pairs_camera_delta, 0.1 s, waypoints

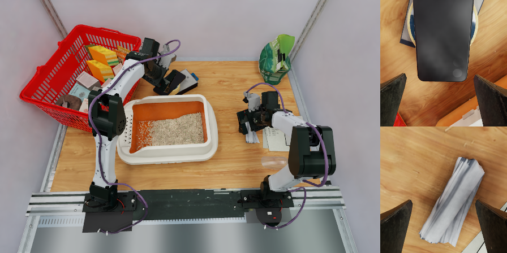R 266 3 1045, -29 1 96, 91 -32 28, 88. L -137 -191 1045, 29 6 95, 79 54 -28, 88. Camera 934, 2 -49 -87

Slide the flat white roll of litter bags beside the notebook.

R: position x=+8 y=+4 z=-16 rotation rx=+3.6 ry=+8.9 rz=+14.5 grip=+1 | L: position x=+0 y=+0 z=+0 rotation rx=+0.1 ry=+0.0 rz=-0.3
